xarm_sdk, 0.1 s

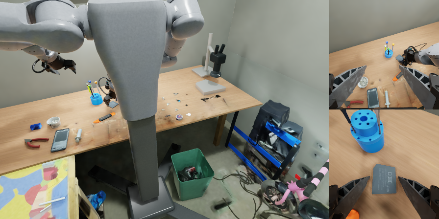R 427 102 16, 35 24 -91, 57 -82 0, 71. L 355 291 293, 54 -16 -83, -26 -96 1, 83. Camera -628 101 707, 75 -27 -60, -34 -94 -1
right.set_servo_cartesian([426.9, 101.9, 15.9, 179.8, -25.1, 35.1])
right.set_gripper_position(728)
left.set_servo_cartesian([354.9, 290.7, 292.9, 179.1, -34.2, -14.8])
left.set_gripper_position(850)

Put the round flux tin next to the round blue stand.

right.set_servo_cartesian([422.1, 100.1, 31.5, 179.8, -25.0, 35.2])
right.set_gripper_position(729)
